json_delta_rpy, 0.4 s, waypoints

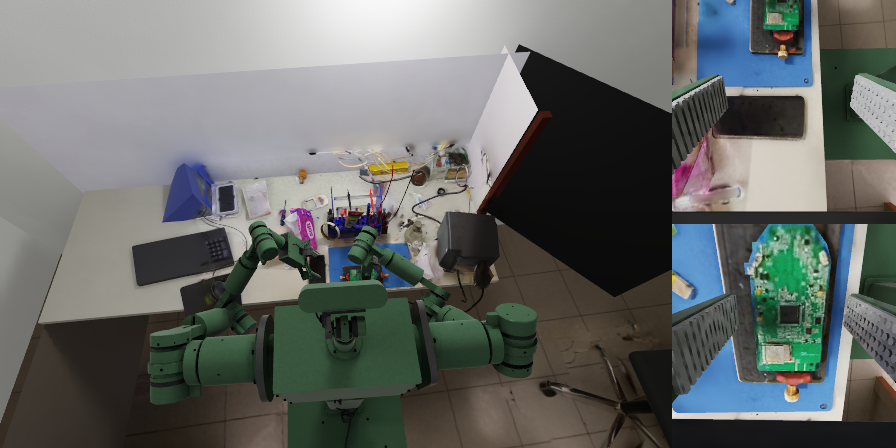R 384 -112 46, -1 0 -100, -100 3 0, 73. L 377 71 169, 0 -47 -88, -100 0 0, 83. Camera -158 12 1395, 50 -1 -86, -6 -100 -2

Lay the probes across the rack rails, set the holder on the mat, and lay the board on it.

{"right": {"position": {"x": 0.8, "y": -32.5, "z": 88.1}, "rotation": {"roll": -0.1, "pitch": 0.1, "yaw": 0.0}, "grip": 0.97}, "left": {"position": {"x": -0.1, "y": -0.2, "z": -0.2}, "rotation": {"roll": 0.0, "pitch": 0.0, "yaw": -0.1}, "grip": 1.00}}
